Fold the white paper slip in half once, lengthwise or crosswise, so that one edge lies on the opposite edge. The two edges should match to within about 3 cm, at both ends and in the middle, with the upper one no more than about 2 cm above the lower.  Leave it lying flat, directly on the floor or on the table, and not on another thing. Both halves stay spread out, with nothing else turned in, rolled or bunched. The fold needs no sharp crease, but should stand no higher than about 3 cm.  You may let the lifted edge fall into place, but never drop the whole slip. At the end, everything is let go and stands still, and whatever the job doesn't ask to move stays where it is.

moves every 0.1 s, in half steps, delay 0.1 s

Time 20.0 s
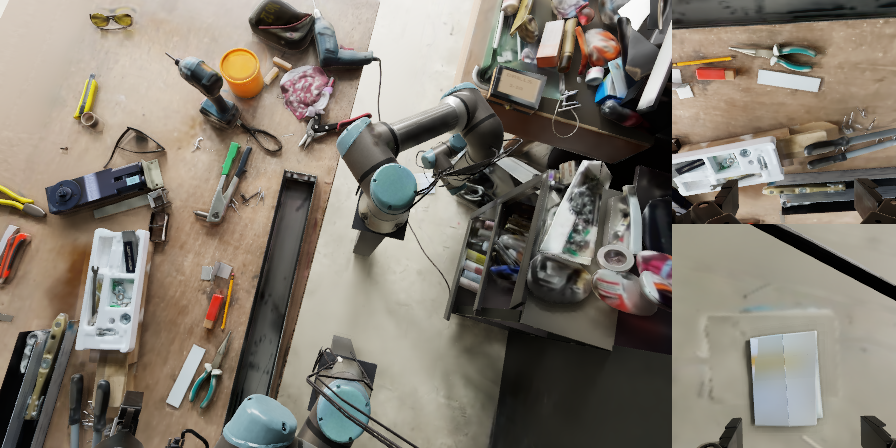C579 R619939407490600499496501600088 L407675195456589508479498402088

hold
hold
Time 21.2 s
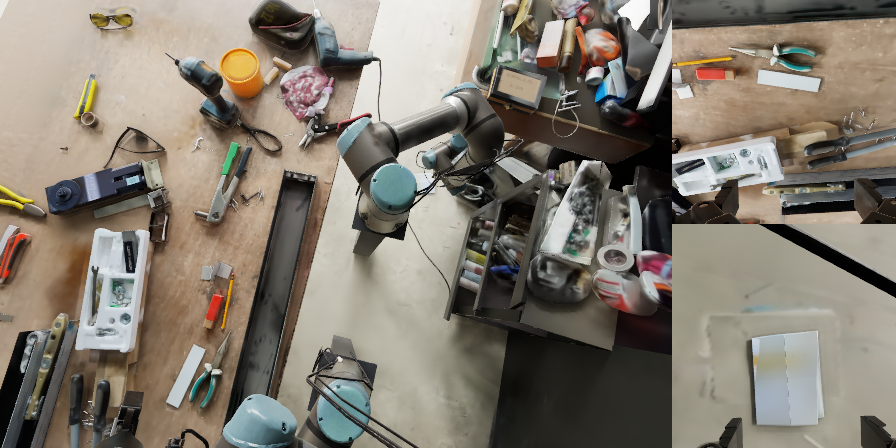C579 R619939406490600499496501600088 L407675195456589508479498402088

hold
hold
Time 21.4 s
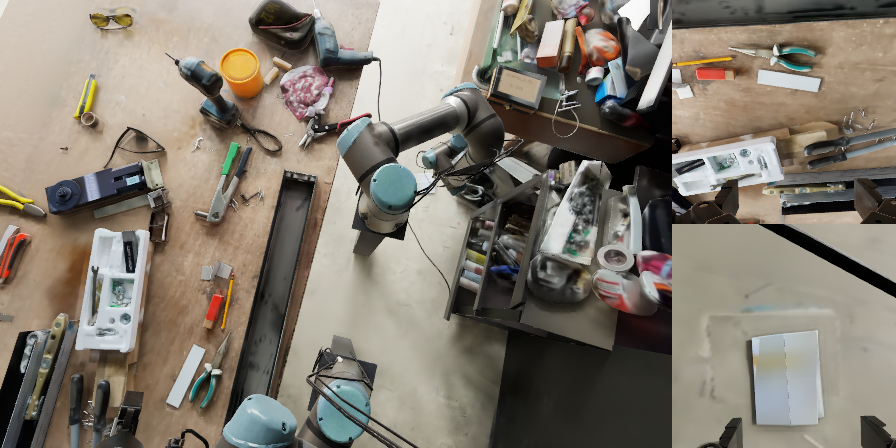C579 R619939406490600499496501600088 L407675195456589508479498402088

done
